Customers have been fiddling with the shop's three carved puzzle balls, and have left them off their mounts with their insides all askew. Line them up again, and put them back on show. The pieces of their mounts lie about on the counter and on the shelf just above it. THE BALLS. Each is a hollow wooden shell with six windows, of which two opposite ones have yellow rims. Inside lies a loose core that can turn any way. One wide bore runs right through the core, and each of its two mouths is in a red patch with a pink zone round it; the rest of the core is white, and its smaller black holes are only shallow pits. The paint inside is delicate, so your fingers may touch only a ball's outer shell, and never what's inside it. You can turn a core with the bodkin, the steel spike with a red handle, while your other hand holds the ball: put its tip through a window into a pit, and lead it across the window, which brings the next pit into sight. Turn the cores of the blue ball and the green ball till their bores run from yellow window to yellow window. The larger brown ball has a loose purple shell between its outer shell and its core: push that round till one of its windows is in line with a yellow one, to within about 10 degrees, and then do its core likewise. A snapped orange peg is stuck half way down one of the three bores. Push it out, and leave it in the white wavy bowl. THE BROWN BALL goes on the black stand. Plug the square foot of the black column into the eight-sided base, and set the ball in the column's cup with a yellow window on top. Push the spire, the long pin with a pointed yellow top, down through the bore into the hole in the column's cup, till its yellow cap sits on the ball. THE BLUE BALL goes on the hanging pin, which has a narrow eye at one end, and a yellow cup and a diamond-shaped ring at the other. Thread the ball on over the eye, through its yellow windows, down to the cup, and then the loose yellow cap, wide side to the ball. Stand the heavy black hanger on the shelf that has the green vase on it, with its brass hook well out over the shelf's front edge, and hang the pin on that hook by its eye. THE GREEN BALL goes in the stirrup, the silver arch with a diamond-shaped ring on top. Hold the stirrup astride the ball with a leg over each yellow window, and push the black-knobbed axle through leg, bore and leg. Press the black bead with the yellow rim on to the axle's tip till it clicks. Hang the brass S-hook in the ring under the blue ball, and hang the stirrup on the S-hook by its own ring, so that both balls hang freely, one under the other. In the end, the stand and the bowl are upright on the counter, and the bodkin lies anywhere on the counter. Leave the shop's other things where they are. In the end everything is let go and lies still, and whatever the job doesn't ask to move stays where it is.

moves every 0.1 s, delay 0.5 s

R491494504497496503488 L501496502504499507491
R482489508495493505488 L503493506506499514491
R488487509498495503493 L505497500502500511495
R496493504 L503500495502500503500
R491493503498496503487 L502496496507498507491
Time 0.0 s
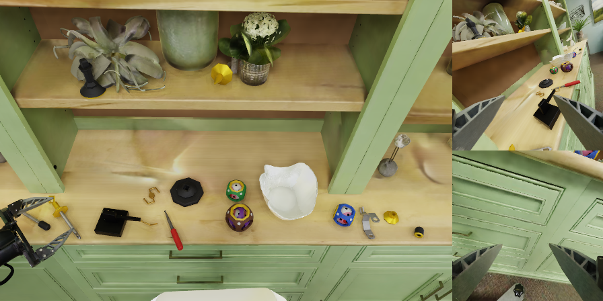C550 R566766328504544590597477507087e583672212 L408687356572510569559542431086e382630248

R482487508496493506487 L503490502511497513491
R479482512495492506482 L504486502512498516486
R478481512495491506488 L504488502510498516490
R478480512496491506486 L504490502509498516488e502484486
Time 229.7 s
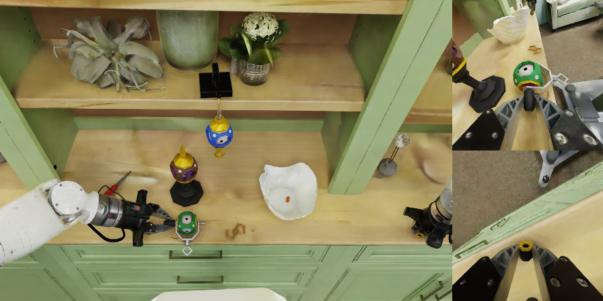C550 R645727367509598516412501547021e612613291 L469722369575563518502526403018e396633290

hold
R500489499
R500477499
R486476499500502501490
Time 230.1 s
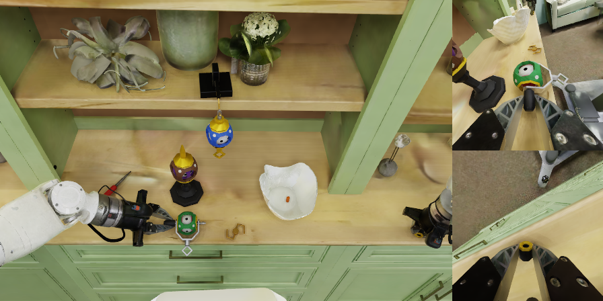C550 R645727367508598516412500547021e612612290 L469722369575563518502526403018e396633290

R474482496500505501490
R464490494500505501490
R462494493500505501490
R461497492499506501490
R462498492499506501490
R462499492499506501490
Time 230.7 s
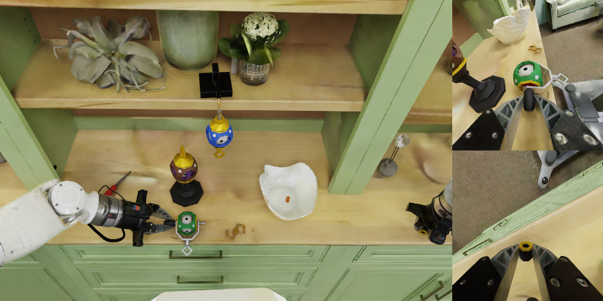C550 R641719365510599514414501551021e614608287 L469722369575563518502526403018e396633290

R462500491500506502490
R462500492501505502490
R462500492501506502490
R461500493502506502490
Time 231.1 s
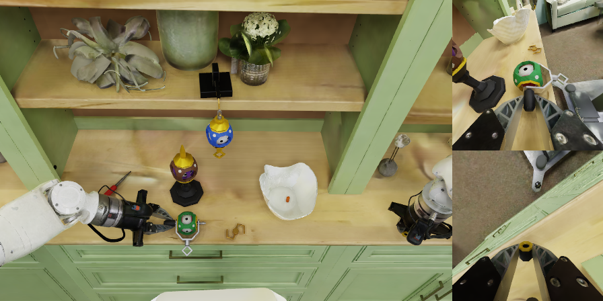C550 R627718362511599512419502559021e615605282 L469722369575563518502526403018e396633290

R461499495504505503490
R460499495505505504490
R461498494505506504490
R460496493506506504490
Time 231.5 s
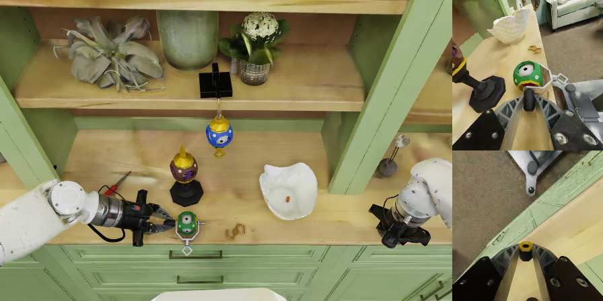C550 R613718358510599512426500567021e616604281 L469722369575563518502526403018e396633290

R460495493507506504490e507511488
R460496493507506505490e506512490
R459498494507506505490
R460500496508505505490
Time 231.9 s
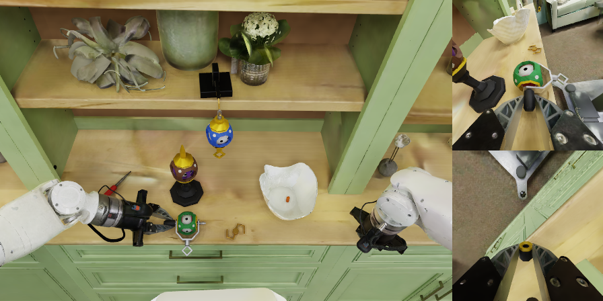C550 R599718355508598517433493574021e617605278 L469722369575563518502526403018e396633290

R460501497508505505490
R461502496509506505490
R460502497509505505490
R460502496508505505490
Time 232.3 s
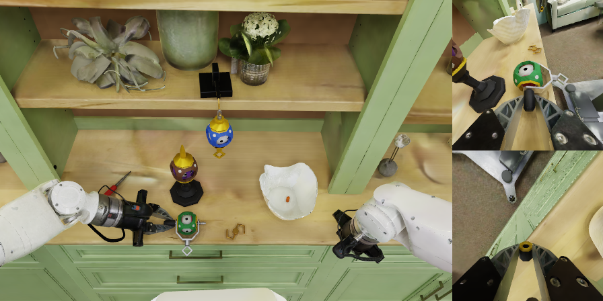C550 R584716353505596527442481579021e619607275 L469722369575563518502526403018e396633290

R461501497509506504490e494509517
R460502497509506504490e492513521
R458504497508505505490
R459503499508505505490
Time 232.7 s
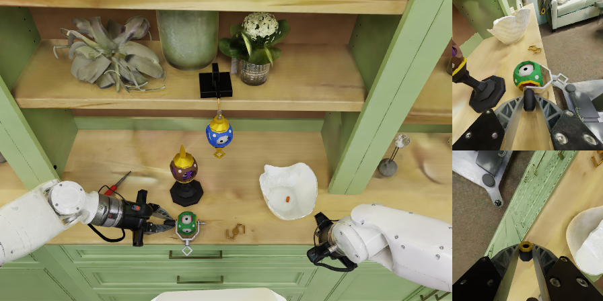C550 R569716353502592539452466581021e618609278 L469722369575563518502526403018e396633290

R460503499508505505490
R460503500508505504490
R462502502508506503490e428457567
R467496511511509499490e421465565
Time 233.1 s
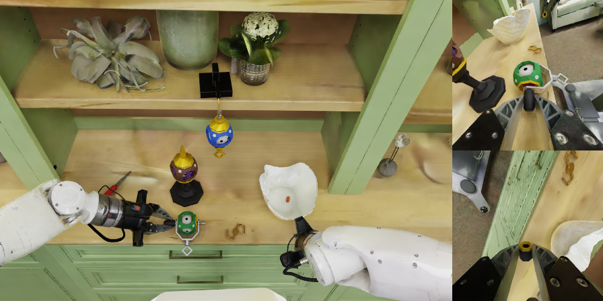C550 R555716354502585552463452580021e614612286 L469722369575563518502526403018e396633290

R469494517514511498490e421483558
R467494522515512498490e424501550
R462495521514511498490e430515541
R457496520512510499490e436521532
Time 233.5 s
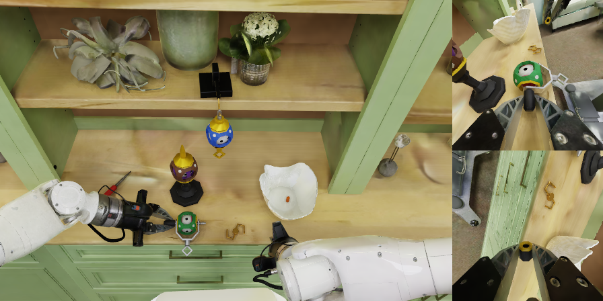C550 R538718352496582557473444578021e603613300 L469722369575563518502526403018e396633290

R455498519509508501490e443519523
R459500519507506503490
R466501520506506502490
R479501513503504501490e466496505
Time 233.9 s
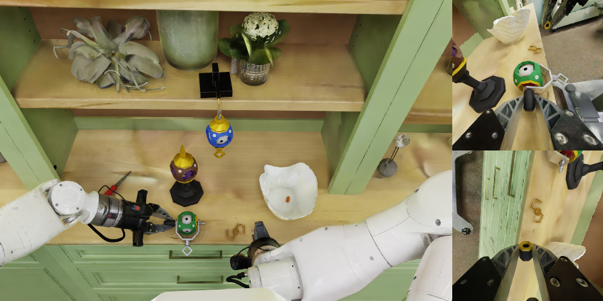C550 R528717357504574567482434573021e583610314 L469722369575563518502526403018e396633290

R482501512502503501490e466490503
R484499517504503500490
R483500516504504501490
R488501510502503501490e473494499
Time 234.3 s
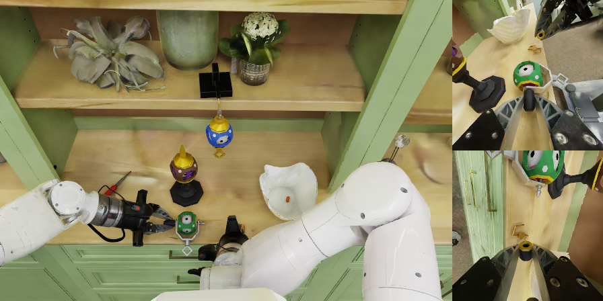C550 R512717363510567574491427567021e563615321 L469722369575563518502526403018e396633290

R489503507502502501490e471490498
R492500510503501499490
R494502508502502499490
R495503506e480494497
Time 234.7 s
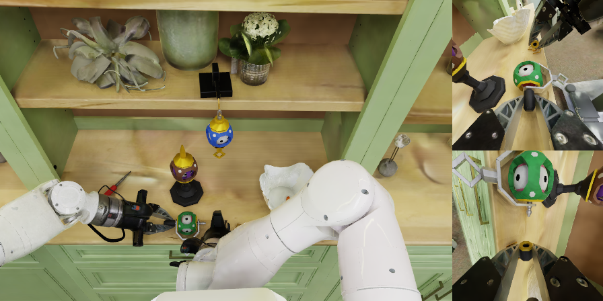C550 R505718367513565575495425566021e550615322 L469722369575563518502526403018e396633290

R495504504e478491496
R496499508503500500490
R497500507
R496502505501502500490
